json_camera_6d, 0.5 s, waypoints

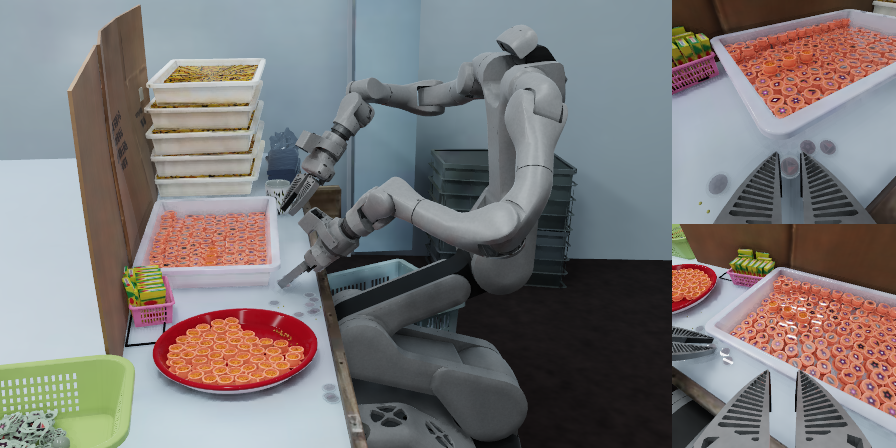R -129 -44 2155, -55 83 -10, -56 -28 78, 33. L -124 143 1974, -65 54 54, 44 -31 84, 26. Camera 833, 0 -94 -34
{"right": {"position": [-0.129, -0.044, 2.155], "rotation": [-0.612, -0.488, -0.622, -0.563, -0.283, 0.776], "gripper": 0.033}, "left": {"position": [-0.124, 0.143, 1.974], "rotation": [-0.621, -0.783, 0.041, 0.444, -0.308, 0.842], "gripper": 0.026}}

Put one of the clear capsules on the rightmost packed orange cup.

{"right": {"position": [-0.128, -0.044, 2.155], "rotation": [-0.613, -0.486, -0.623, -0.563, -0.284, 0.776], "gripper": 0.033}, "left": {"position": [-0.086, 0.079, 1.934], "rotation": [-0.623, -0.781, 0.041, 0.444, -0.309, 0.841], "gripper": 0.018}}
